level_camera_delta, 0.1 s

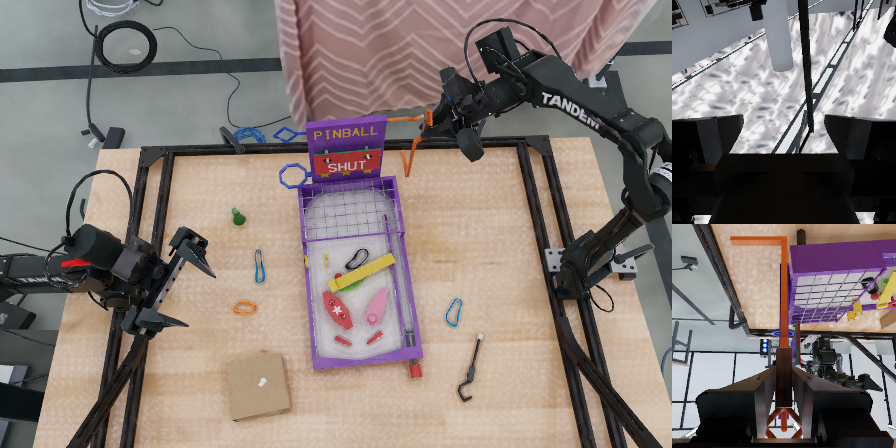R 162 771 570, -82 57 -9, 11 0 -99, 14. L -232 734 222, 83 -29 -47, 45 -15 88, 80. Camera 997, -2 90 43, 100 2 0

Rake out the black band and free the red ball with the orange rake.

R485500497499498498486 L500500500
